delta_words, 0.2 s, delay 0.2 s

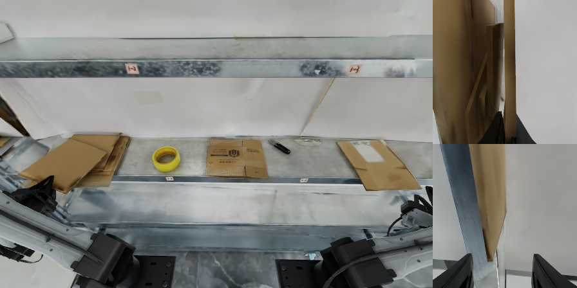R 648 537 307, 14 2 99, 2 -100 2, 46. L -546 506 351, -7 6 100, -4 -100 6, 6. Camera 547, -1 70 71, 100 1 0

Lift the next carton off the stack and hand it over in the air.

R up 1 tipaway 0 open 1 L right 18 up 60 near 9 tipaway 2 ccw 2 tipleft 1 close 6
